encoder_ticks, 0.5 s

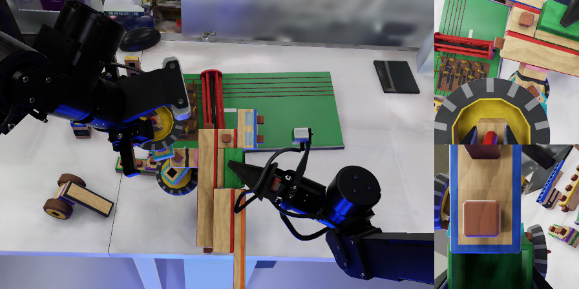R joints 23 98 32 69 -45 58, 320 -30 170, 37 93 4, 52 -17 -84, 52. L joints -29 84 94 -61 7 46, 327 104 262, 44 -40 -80, -89 -31 -34, 20. Camera -10 8 700, 57 0 -82, 7 -100 5
2308,3157,2416,2839,1536,2712,52,1715,3007,3114,1357,2129,2566,20

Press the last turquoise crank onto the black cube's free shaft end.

2324,3179,2402,2920,1561,2749,11,1756,2890,2972,1447,2201,2812,0
